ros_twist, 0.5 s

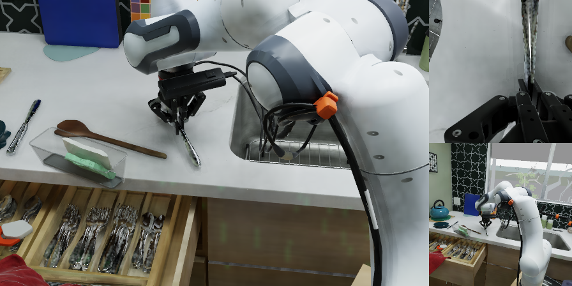R 608 -234 281, -1 1 -100, 55 83 0, 10. Camera -19 553 1002, 44 -66 -61, -83 -56 0

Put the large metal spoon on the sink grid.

twist: {linear: {x: 0.001, y: -0.001, z: 0.008}, angular: {x: 0.00, y: 0.00, z: 0.00}}
gripper: {position: 0.000}
